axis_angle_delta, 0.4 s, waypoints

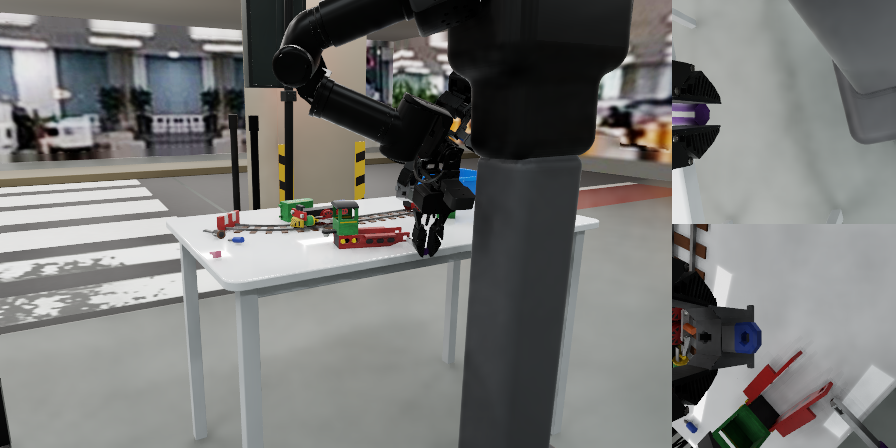R 360 27 135, 17 50 -85, -54 77 34, 48. L 133 132 24, 25 -7 -97, 25 97 0, 18. Camera -729 828 344, 86 -46 -23, -47 -88 0

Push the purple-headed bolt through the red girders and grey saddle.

right position: -4.6 3.5 -2.9; rotation: -0.18 -0.44 0.88 26.5; gripper: 0.3
left position: 0.0 0.0 0.0; rotation: -0.17 0.96 0.23 0.1; gripper: 0.0
